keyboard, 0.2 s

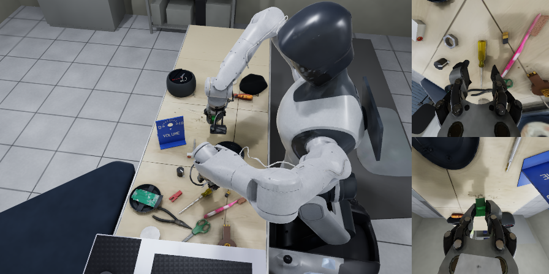R 42 991 951, -5 97 22, -100 -5 2, 21. L 23 1041 643, 2 98 22, 64 15 -75, 46. Camera 1122, 1 76 65, 100 -1 0

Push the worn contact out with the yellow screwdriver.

R> a2 f14 w3 i3 q2 x21 L> a1 f3 s10 k3 j2 x1
